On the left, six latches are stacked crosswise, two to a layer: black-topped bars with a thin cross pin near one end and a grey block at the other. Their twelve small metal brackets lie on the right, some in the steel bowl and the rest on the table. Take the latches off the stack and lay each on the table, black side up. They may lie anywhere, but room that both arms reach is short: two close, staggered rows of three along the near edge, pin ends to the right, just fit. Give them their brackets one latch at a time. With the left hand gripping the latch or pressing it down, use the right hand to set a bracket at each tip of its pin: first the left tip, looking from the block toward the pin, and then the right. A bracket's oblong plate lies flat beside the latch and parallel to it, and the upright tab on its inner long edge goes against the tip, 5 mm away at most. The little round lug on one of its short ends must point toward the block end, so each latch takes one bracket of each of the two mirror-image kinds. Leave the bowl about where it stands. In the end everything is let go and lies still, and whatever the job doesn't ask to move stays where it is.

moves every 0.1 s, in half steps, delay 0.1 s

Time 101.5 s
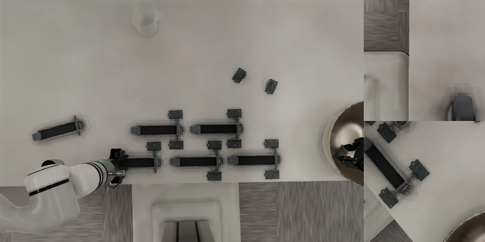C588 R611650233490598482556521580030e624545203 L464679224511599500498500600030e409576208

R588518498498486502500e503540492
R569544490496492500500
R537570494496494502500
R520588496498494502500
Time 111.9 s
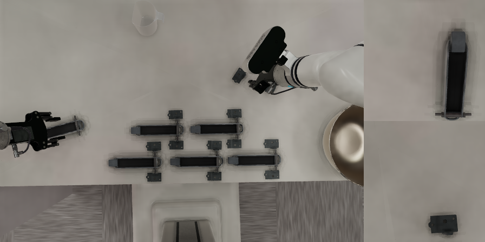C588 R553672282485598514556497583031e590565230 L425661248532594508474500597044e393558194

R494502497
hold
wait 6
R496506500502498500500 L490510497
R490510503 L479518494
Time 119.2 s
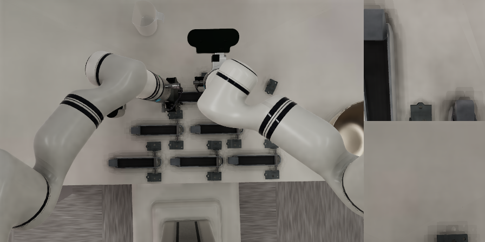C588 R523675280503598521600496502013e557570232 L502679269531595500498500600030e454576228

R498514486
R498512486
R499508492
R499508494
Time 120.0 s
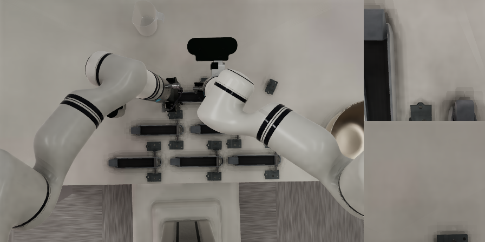C588 R523678278503598521600496502013e557572231 L502679269531595500498500600030e454576228

hold
R500500498500500500518
R500500498500500500518
R500498500500502500513
R502496502
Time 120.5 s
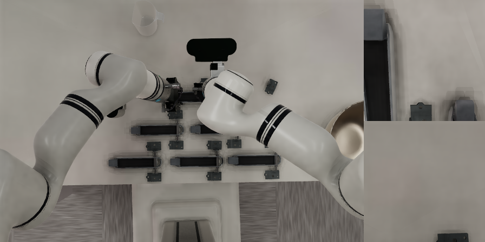C588 R523678277503598521600497502030e558572232 L502679269531595500498500600030e454576228

R500482498
R500468496
R518454498500494498500
R536446498500492498500
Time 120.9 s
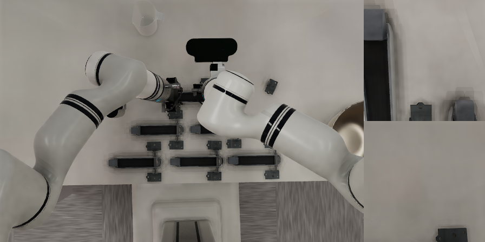C588 R524671275502598520600497505030e565568234 L502679269531595500498500600030e454576228

R567458502498474496500
R591472505495454495500
R622486510491434493500
R636492510491418495500
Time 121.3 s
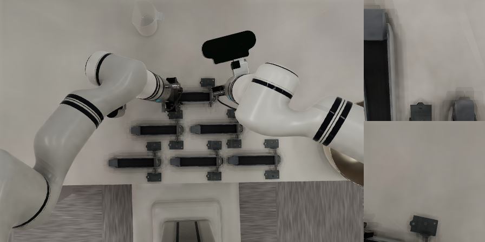C588 R542667276498599515587494549030e581563233 L502679269531595500498500600030e454576228

R644496511492418497500
R634498508494426499500
R585498506496456500500
R573508503498472500500
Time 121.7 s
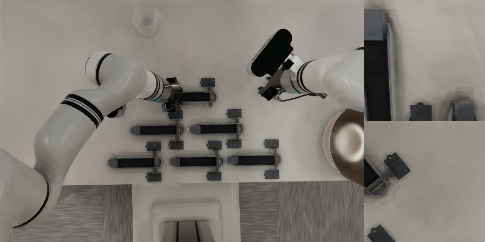C588 R564667277494599510554495584030e595561229 L502679269531595500498500600030e454576228

R569516504498460502500
R564526500498478500500
R530530498
R502520496
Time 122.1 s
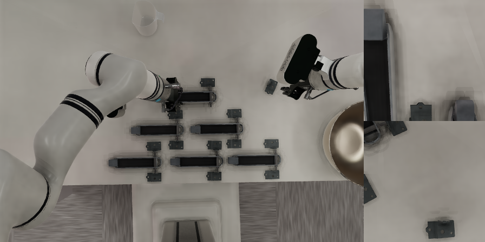C588 R575671278492599508541496591030e598563227 L502679269531595500498500600030e454576228

R496506497
R494500499
R494500501
R496498500
R496498500
hold
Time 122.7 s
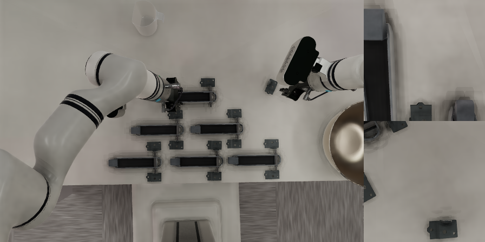C588 R574672277492599508542497591030e597565227 L502679269531595500498500600030e454576228

hold
hold
R488508499498498496500
R476518501495498493500
R462528503497498492500
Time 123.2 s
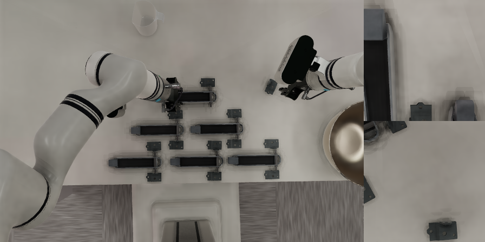C588 R573673278494600506542497591030e593566228 L502679269531595500498500600030e454576228

R458532505497498494500
R468524506
R474518503
R486510502500498500487
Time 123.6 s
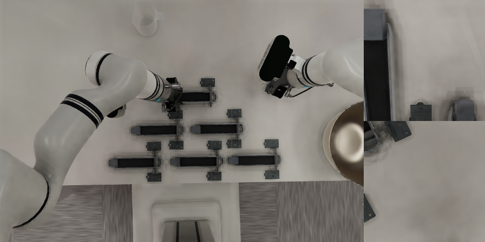C588 R567678279497600505541497591028e584569231 L502679269531595500498500600030e454576228

R492504497500498500487
R498500498500500500492
R504500500
R506500501
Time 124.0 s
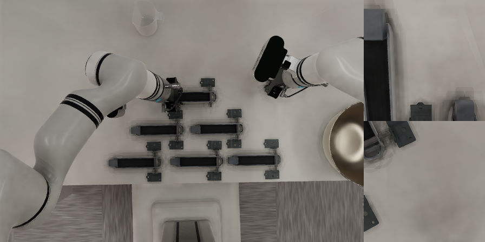C588 R565678279496600505541497591018e583570231 L502679269531595500498500600030e454576228

R504502502
hold
R498500498500498500490
R498500498500498500490
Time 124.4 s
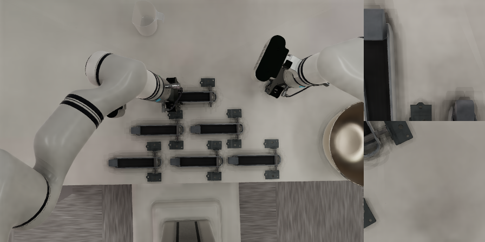C588 R566678279497600505540497591014e583570231 L502679269531595500498500600030e454576228

R502500502500500500494
R504500502
hold
R496500498
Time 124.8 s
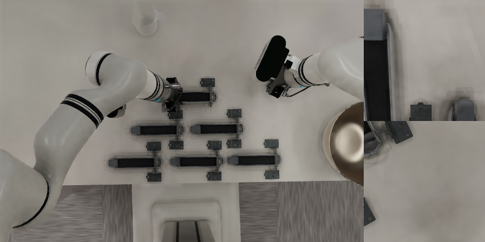C588 R566678279497600505540497591013e583569231 L502679269531595500498500600030e454576228

R500500500500500500504
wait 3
R500484500
R500470498
R493456495500506500500
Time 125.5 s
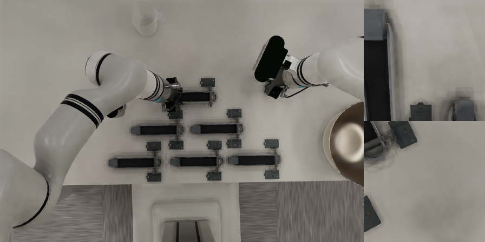C588 R565676278496600505540497591013e585567231 L502679269531595500498500600030e454576228

R483450490500512498500
R455458479500538498500
R436470471500564498500
R415482460500580498500
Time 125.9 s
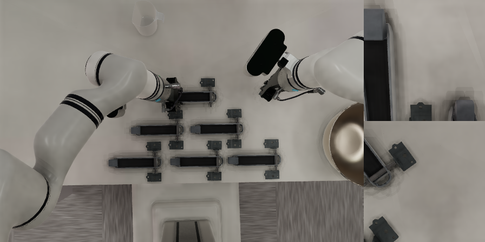C588 R555668273497600504567499574013e586562233 L502679269531595500498500600030e454576228

R406488457502590496500
R434496470500552498500
R432496470500550498500e456520503
R419496461502580498500e440524503
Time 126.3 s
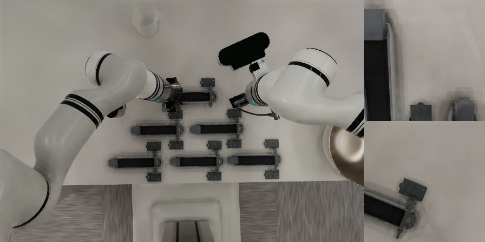C588 R538666266502600505598497518013e576562235 L502679269531595500498500600030e454576228

R402508451502550500500
R414518458500518500500
R449530474500506498500
R476538485
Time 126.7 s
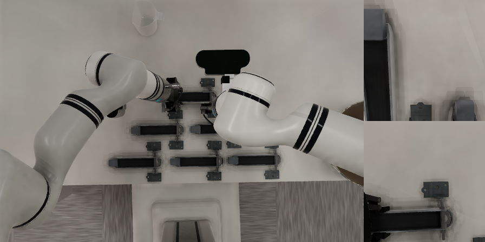C588 R524670259503600505600497501013e567567235 L502679269531595500498500600030e454576228

R493534495
R496530498
R500524504
R501520506
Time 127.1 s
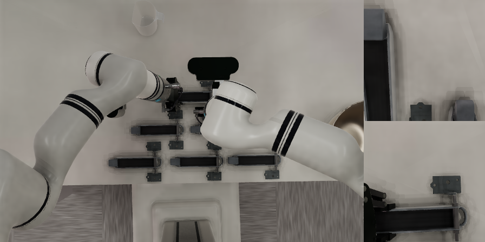C588 R523675259504600505600496502013e563570233 L502679269531595500498500600030e454576228

R501514510
R499510510
R497510508
R497510504
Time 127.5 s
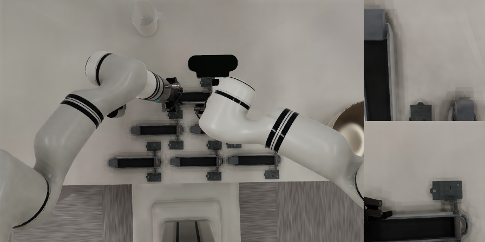C588 R524678261504600505600496502013e561571232 L502679269531595500498500600030e454576228

R496506500
hold
R498500500500500500514
R500500500500500500513
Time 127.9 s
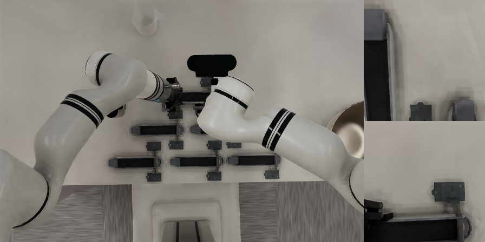C588 R524678261504600505600496501019e560572232 L502679269531595500498500600030e454576228

R500500500500500500510
hold
hold
hold
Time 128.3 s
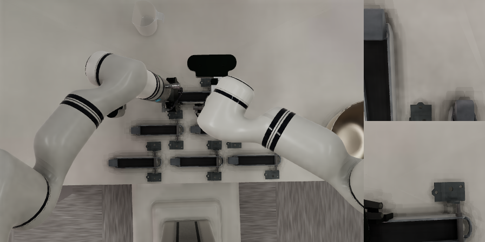C588 R523678261504600505600496502025e561571232 L502679269531595500498500600031e454576228

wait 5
R500490500 L502500500500500500515
R498482500 L502500500500500500515
R506466501 L502500500500500500513
R514454498
R536452498500500504500 L494484501
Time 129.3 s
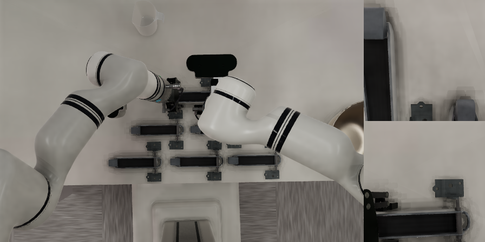C588 R524671259502600504600497503025e568568234 L503678269531595500498500600044e452575228

R554456494501500506500 L490468499
R576464493499504510500 L461454495
R581468490498502514500 L442442489
R591474489498504514500 L407448477500500500500
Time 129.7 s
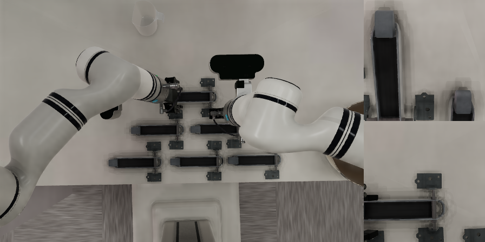C588 R536664256493600502600507504025e586563231 L497668267533595500499500600044e437572227

R589476487498504514500 L383454466
R589476485498504514500 L362466454
R589476485498504514500 L361470450500496500500
R589478483498504514500e588488431 L361472446
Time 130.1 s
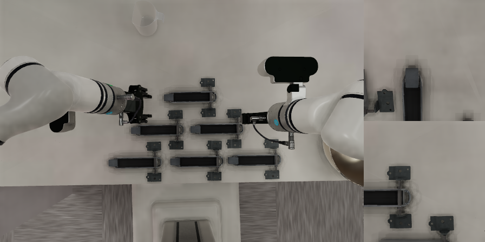C588 R550659253483598501598517504025e604559223 L475661259533594500500500600044e416566220

R589480483498504514500e578490426 L361472446
R582484478497504508500 L373474451498498500500
R574484481497506506500 L382476454e438478421
R549488488 L417482466e461486440
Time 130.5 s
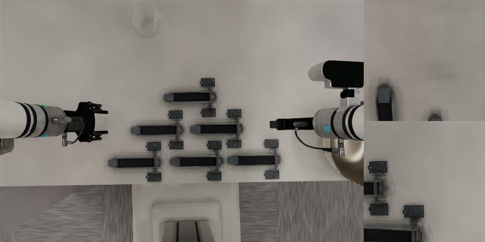C588 R566655249474596499596526503025e617556212 L448655249534594501499500600044e399561205

R537494494 L447490474
R514496498 L478494486
R508498499 L489498493
hold
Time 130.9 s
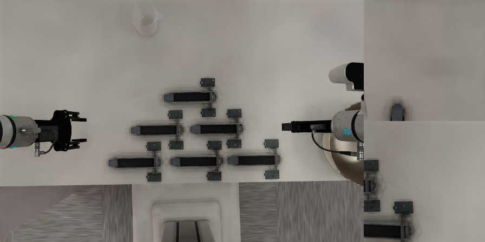C588 R569654249474596499596526502025e620555209 L444654246534594501498500600044e396559200

hold
hold
hold
hold
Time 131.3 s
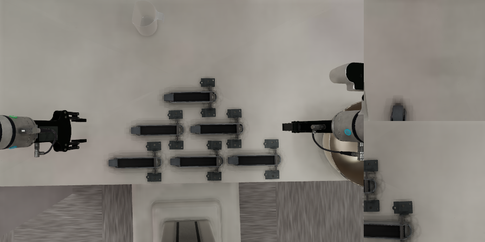C588 R569654248474597499596526502025e620555209 L443654246534594500498500600044e396559200

hold
hold
hold
hold
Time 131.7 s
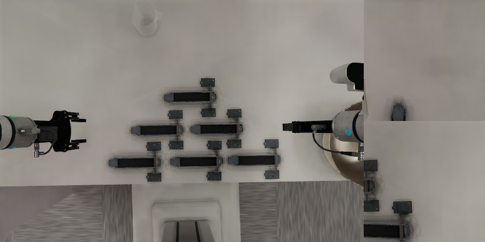C588 R569654248474597499597526502025e620555209 L443654246534594500498500600044e396559200

hold
hold
hold
hold
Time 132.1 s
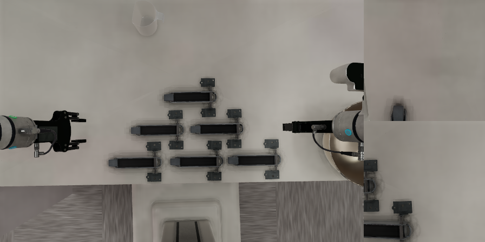C588 R569654248474597499597526502025e620555209 L443654246534594500498500600044e396559200

done
